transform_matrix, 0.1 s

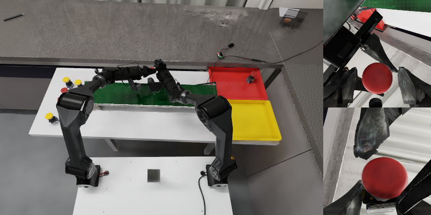R 505 -20 196, 91 40 -10, 1 22 98, 37. L 462 12 195, 38 -86 -35, 53 51 -68, 48. Camera -153 -37 896, 50 0 -87, -1 -100 0
right matrix: -0.414 0.006 0.910 0.505 0.889 0.218 0.403 -0.020 -0.196 0.976 -0.096 0.196; gripper: 0.037
left matrix: -0.762 0.528 0.375 0.462 -0.071 0.508 -0.858 0.012 -0.644 -0.681 -0.349 0.195; gripper: 0.048

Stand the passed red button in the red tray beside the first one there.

right matrix: -0.415 0.005 0.910 0.505 0.888 0.219 0.404 -0.019 -0.197 0.976 -0.096 0.196; gripper: 0.012
left matrix: -0.766 0.523 0.374 0.456 -0.072 0.508 -0.858 0.024 -0.639 -0.684 -0.352 0.197
